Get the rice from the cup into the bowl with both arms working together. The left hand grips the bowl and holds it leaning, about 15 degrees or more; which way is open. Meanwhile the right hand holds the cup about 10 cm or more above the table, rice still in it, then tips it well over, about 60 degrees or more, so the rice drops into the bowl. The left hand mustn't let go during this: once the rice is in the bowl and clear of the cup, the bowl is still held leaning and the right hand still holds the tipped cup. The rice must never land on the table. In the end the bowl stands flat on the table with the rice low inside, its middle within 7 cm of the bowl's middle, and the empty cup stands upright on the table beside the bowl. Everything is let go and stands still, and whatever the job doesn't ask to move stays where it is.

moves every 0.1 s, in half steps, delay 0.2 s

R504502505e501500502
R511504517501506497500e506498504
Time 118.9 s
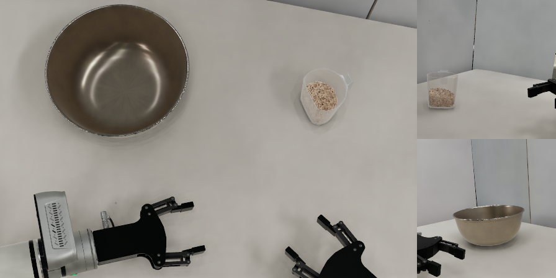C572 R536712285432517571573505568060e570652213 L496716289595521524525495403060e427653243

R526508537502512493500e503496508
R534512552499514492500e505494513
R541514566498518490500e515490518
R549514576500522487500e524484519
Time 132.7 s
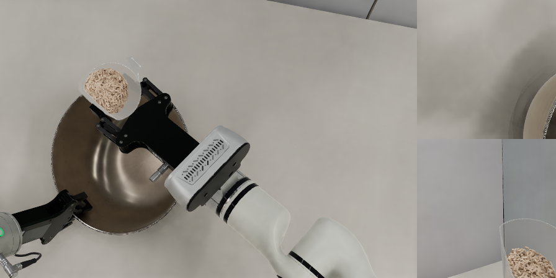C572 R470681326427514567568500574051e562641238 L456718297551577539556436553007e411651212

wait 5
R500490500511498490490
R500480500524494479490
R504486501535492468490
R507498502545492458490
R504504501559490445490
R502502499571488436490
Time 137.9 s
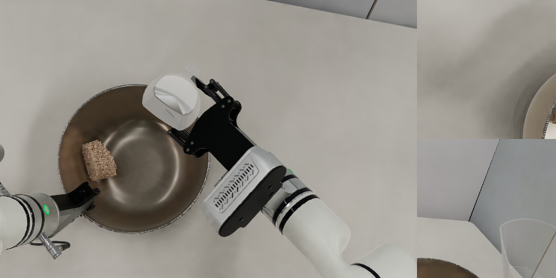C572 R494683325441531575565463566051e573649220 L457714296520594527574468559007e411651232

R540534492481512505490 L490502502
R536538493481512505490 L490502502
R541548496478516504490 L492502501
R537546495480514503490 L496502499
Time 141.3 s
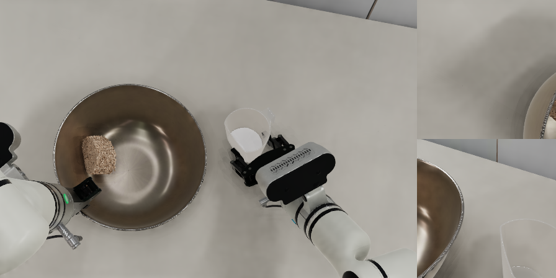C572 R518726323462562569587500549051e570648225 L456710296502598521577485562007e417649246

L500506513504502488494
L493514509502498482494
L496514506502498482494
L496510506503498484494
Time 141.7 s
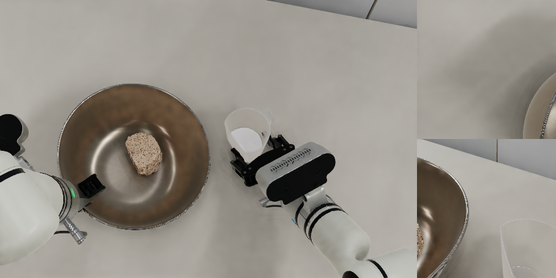C572 R518726323462562569587500549051e570648225 L457709296503598520578486561007e416647250

L496508506503498486494
L498504507503498490494
L498504507503498490494
L498506507502500489494
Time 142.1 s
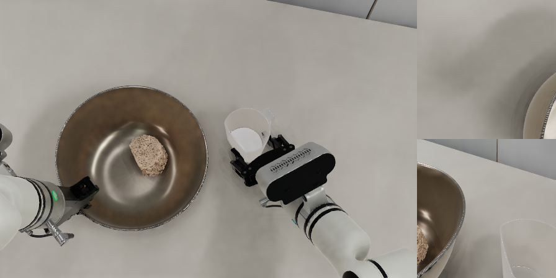C572 R518726323462562569587500549051e570648225 L456712296513597520576478561007e411648244

L495508508502498489494
L496502508502498493494
L498498505
L498496505
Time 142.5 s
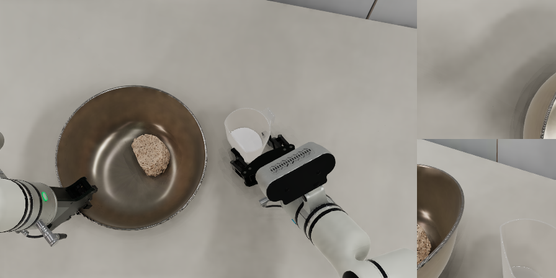C572 R518726323462562569587500549051e570648225 L456714296519596520574472561007e409648240

L498496505
L498496505
L499498504
L499498504
L501498504
L501498504
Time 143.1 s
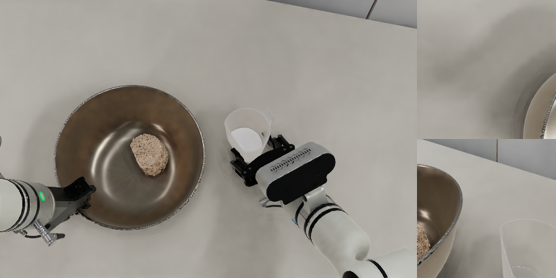C572 R518726323462562569587500549051e570648225 L455714296520596520574472561007e408648240

L501498504
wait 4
R500500500500500500514 L502498499500500500527
R500500500500500500510 L502500499500500500526
R500500500500500500508 L499502498500500500520
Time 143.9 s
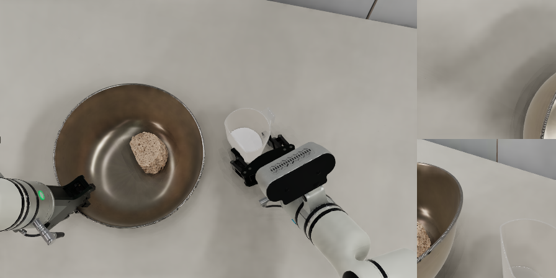C572 R518726323462562569587500549051e570648225 L455714297520596521574471561009e408648240

L497502497498500501505
L497502497
hold
hold
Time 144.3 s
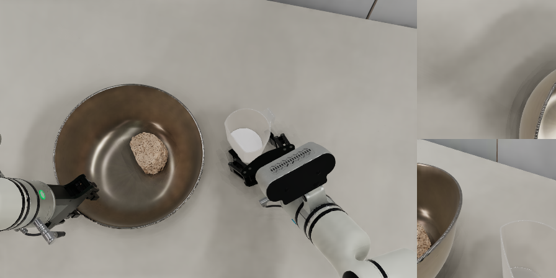C572 R518726323462562569587500549059e570648225 L456713297520596521574471561032e408648240

R507496485 L494486496
R517492470 L493468492
R524496461 L493458492
R525496463 L493462492
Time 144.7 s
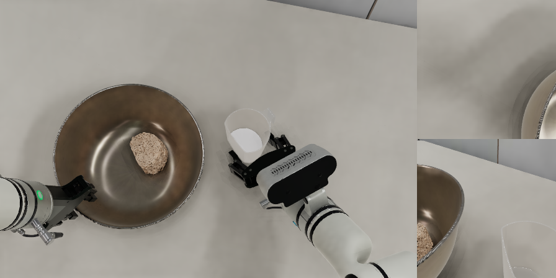C572 R519724321461561569587500549059e571648222 L455712296520596520574472562032e408647240

R523494468 L492468495
R519496476 L494474496
R514498486 L497482499
R510498488 L499486498
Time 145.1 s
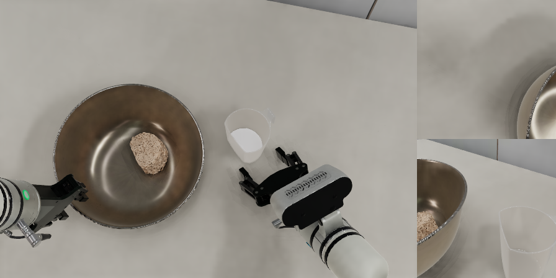C572 R523723314461562569587500549059e575650214 L453704295520596520574472561032e406646241

R508496487 L499486498
R508498487 L499486498
R509498488e514496493 L497486499
R509498488e514494493 L497486499
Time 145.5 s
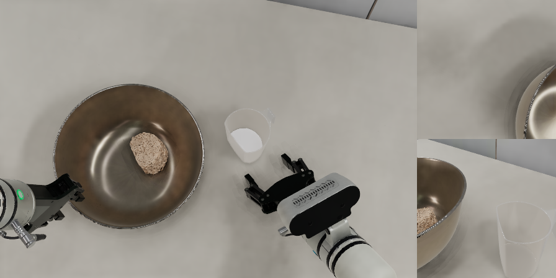C572 R524722311461562569587500549059e577650210 L453701294520596520574472561032e405645242

R509496490 L499486498e504502501
R506498494 L499490498e506504500
R502500495 L504496499
hold
